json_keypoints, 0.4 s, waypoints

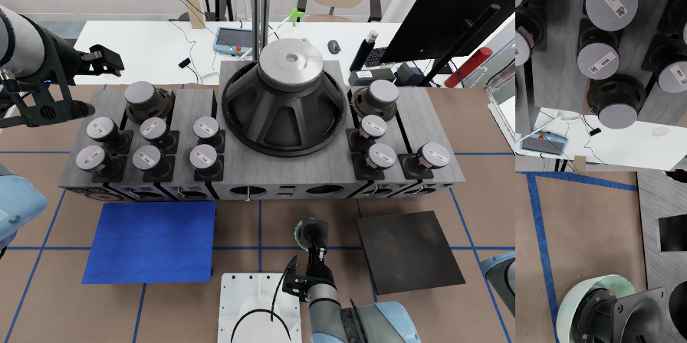R 204 -178 91, 69 -13 -71, 70 -14 71, 40. L 516 341 496, 59 16 -80, -27 96 0, 87. Camera 165 11 811, 39 -1 -92, -1 -100 1
{"right": {"points": [121.0, -161.9, 176.1, 183.1, -173.8, 69.7, 225.0, -182.0, 112.2]}, "left": {"points": [445.9, 322.1, 591.4, 501.9, 392.8, 495.7, 530.4, 289.3, 496.1]}}

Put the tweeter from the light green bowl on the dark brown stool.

{"right": {"points": [132.9, -165.3, 163.9, 194.9, -177.6, 57.5, 237.0, -185.8, 100.2]}, "left": {"points": [445.9, 322.0, 591.3, 501.9, 392.8, 495.6, 530.4, 289.1, 496.1]}}
